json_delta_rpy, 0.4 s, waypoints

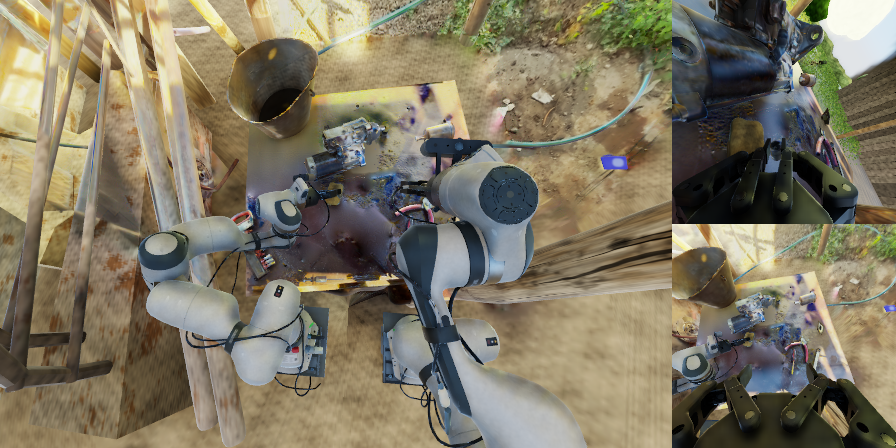R 352 -155 518, 47 0 -88, -1 -100 -1, 89. L 548 94 64, 44 -76 -47, -30 -62 72, 21. Camera 34 29 1136, 33 5 -94, 7 -100 -3

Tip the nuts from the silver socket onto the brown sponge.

{"right": {"position": {"x": -0.3, "y": -0.1, "z": -0.1}, "rotation": {"roll": 0.0, "pitch": 0.0, "yaw": 0.1}}, "left": {"position": {"x": 2.7, "y": 2.0, "z": -3.4}, "rotation": {"roll": -14.1, "pitch": 30.1, "yaw": 14.1}, "grip": 0.00}}
